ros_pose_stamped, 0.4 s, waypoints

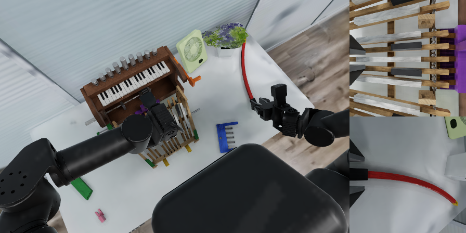R 246 -464 41, 67 -19 -72, -24 -97 3, 36. L 318 -26 106, -1 0 -100, -1 -100 0, 15. Camera 163 28 848, 26 -16 -95, -52 -85 0
right_pose: {position: {x: 0.2457, y: -0.4639, z: 0.0414}, orientation: {x: 0.922, y: -0.107, z: 0.368, w: 0.059}}
right_gripper: {position: 0.0360}
left_pose: {position: {x: 0.3181, y: -0.0264, z: 0.1063}, orientation: {x: -1.000, y: 0.003, z: 0.003, w: 0.001}}
left_gripper: {position: 0.0150}

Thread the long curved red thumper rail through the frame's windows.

right_pose: {position: {x: 0.2499, y: -0.4656, z: 0.0293}, orientation: {x: 0.922, y: -0.108, z: 0.367, w: 0.056}}
right_gripper: {position: 0.0374}
left_pose: {position: {x: 0.3182, y: -0.0255, z: 0.1300}, orientation: {x: -1.000, y: 0.005, z: 0.002, w: 0.002}}
left_gripper: {position: 0.0140}
